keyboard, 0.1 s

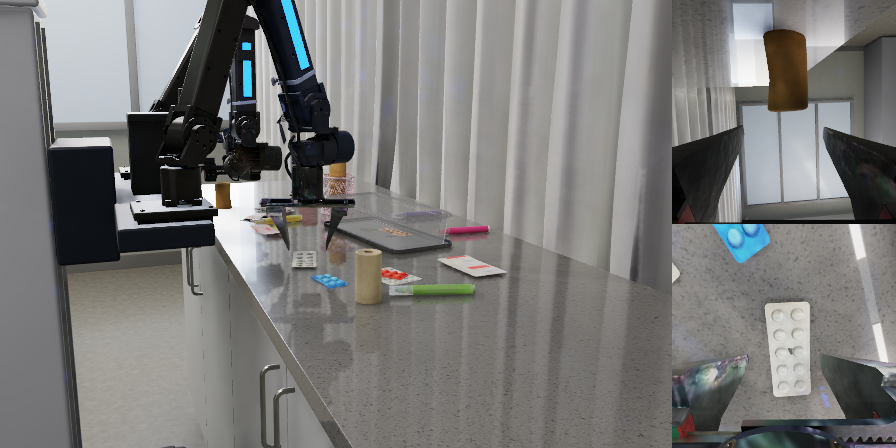R -52 277 1146, 0 100 -1, -100 0 3, 68. L -287 222 1678, -39 36 85, -91 -4 -41, 71. Camera 311, 0 20 98, 100 0 0

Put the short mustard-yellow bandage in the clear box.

R> a1 f1 w1 q1 L> a1 w1 i1
